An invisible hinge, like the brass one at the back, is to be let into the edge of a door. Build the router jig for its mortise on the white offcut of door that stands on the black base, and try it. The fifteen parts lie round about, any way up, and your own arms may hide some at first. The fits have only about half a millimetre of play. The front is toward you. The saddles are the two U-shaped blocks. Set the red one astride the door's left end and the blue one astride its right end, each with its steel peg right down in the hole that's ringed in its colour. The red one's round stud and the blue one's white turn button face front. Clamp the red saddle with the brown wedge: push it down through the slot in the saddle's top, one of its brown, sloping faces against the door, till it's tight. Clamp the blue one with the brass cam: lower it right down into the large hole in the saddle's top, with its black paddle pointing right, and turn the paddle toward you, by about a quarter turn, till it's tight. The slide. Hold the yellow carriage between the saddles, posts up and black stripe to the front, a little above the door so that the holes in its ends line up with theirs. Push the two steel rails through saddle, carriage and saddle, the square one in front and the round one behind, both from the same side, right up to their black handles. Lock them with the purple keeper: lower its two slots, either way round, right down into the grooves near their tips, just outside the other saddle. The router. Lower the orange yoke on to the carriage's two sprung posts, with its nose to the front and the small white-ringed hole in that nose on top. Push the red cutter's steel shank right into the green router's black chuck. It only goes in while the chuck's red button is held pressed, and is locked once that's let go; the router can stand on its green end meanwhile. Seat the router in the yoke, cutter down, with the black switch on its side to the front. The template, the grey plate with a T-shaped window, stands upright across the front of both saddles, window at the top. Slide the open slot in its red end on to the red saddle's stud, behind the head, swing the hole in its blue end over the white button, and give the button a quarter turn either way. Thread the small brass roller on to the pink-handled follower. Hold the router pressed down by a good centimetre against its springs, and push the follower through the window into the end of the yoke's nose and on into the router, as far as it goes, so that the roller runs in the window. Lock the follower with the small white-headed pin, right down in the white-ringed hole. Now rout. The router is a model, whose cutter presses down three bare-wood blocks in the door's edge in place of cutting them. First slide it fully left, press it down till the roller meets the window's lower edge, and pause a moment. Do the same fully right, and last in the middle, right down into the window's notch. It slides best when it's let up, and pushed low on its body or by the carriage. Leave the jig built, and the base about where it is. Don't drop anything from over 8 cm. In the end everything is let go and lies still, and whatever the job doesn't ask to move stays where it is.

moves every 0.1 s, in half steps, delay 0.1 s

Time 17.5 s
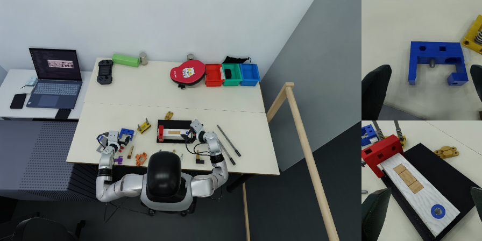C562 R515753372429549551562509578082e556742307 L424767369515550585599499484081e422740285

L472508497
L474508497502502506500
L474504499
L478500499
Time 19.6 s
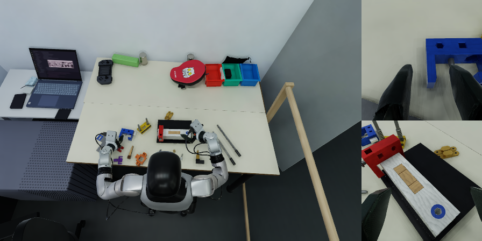C562 R515753372429549551562509578082e556742307 L419772372515548586598502482032e423741288

L508520508
L508518508
L508516510
L509518512
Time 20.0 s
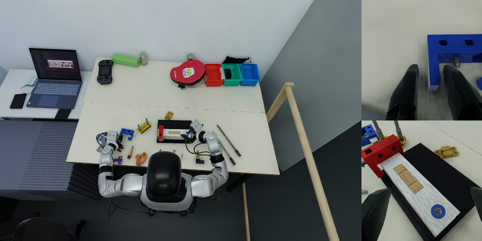C562 R515753372429549551562509578082e556742307 L419775373515548586598502482024e424742291

L510518510
L510514508
L508510504
L508506502
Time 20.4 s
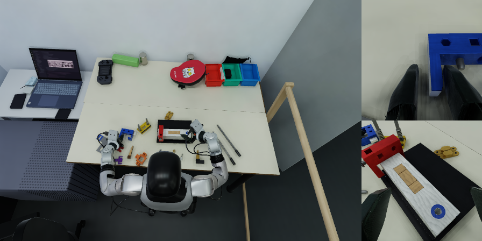C562 R515753372429549551562509578082e556742307 L419777375514548586598502482024e425743292

L510504502
L510502502
L510502502
L508502502
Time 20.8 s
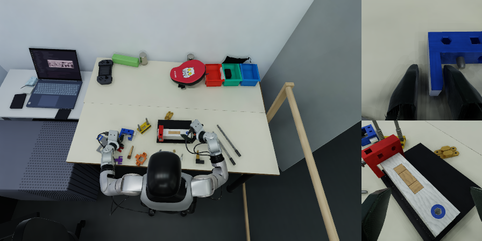C562 R515753372429549551562509578082e556742307 L420777375515549586598502482024e425743293

L504500502
hold
hold
hold
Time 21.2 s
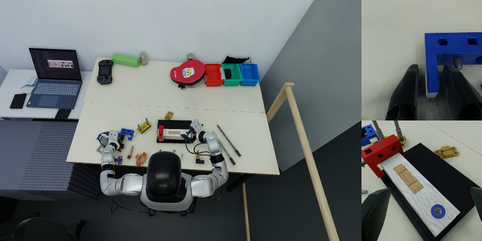C562 R515753372429549551562509578082e556742307 L420777375515549586598502481024e425743293

L500500500500500500476
L500500500500500500476
L500500500500500500489
L500500500500500500491
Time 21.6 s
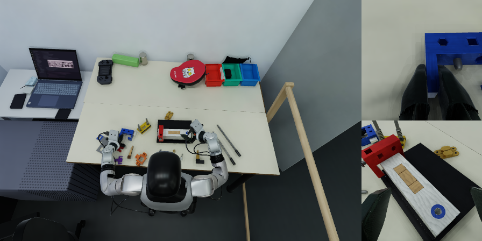C562 R515753372429549551562509578082e556742307 L421777375515549586598502481010e425743293

L500500500500500500491
L500500500500500500491
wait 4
R494492498512490493482 L502478500500502496491
R488484497521482485482 L502456500502506494491
R484480497527476481490 L512430497505518486491
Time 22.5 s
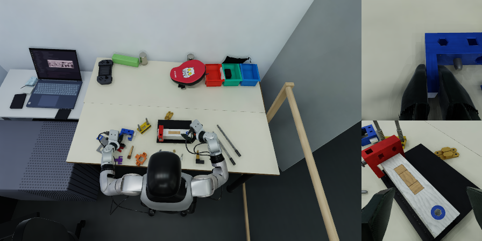C562 R514752372428548551560506580070e557742307 L421777374516550585598502480010e424742293

R484480497529476481500 L522412501511526479491
R488484499523482485500 L522428501509522482491
R488484499521482485500 L532432501509522482491
R488484499521482485500 L540428500509524482491
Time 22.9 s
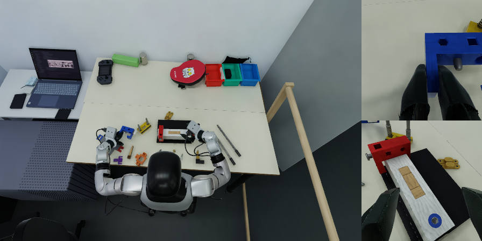C562 R512750372427548549550490586065e558740307 L424767374530546583595495469010e421738292

R490484498521482485500 L542428500509524482491
R490484498521482485500 L550430500509524480491
R490482498523482485500 L558432497509524480491
R490482498521484485500 L558434497511524479491
